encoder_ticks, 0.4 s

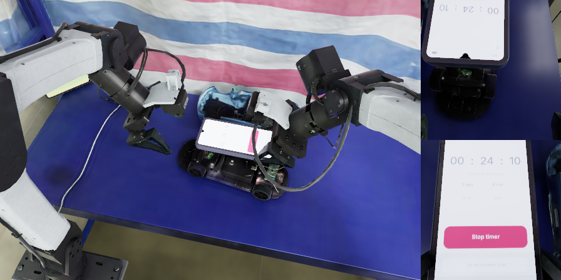R joints 33 98 77 -44 -28 -49, 291 -25 147, 4 59 -81, 100 -4 2, 78. L joints -7 91 70 -64 40 81, 277 166 155, -2 -64 -77, -100 0 2, 98. Camera -121 9 698, 58 11 -81, 20 -98 1
2428,3168,2919,1547,1728,1495,78,1965,3087,2850,1316,2497,2965,98

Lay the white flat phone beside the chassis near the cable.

2428,3171,2921,1539,1682,1490,37,1965,3087,2850,1316,2497,2965,98
